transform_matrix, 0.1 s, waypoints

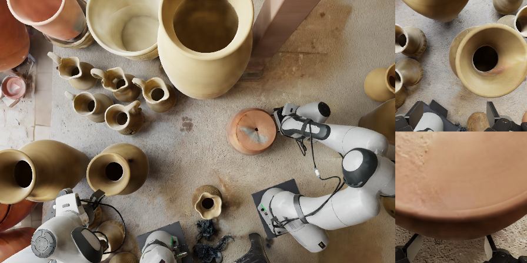R 365 -467 93, 2 38 -93, 100 -1 2, 89. L 321 382 558, 4 -3 -100, 63 -78 5, 89. Camera 410 -59 1612, 4 0 -100, -35 -94 -1
right matrix: 0.002 1.000 0.023 0.365 0.926 -0.011 0.377 -0.467 0.378 0.021 -0.926 0.093; gripper: 0.089
left matrix: 0.776 0.629 0.043 0.321 0.630 -0.776 -0.027 0.382 0.016 0.048 -0.999 0.558; gripper: 0.089

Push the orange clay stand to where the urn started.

right matrix: -0.022 1.000 0.006 0.364 0.913 0.017 0.407 -0.429 0.407 0.014 -0.913 0.096
left matrix: 0.780 0.624 0.045 0.321 0.626 -0.779 -0.027 0.382 0.018 0.049 -0.999 0.558; gripper: 0.090
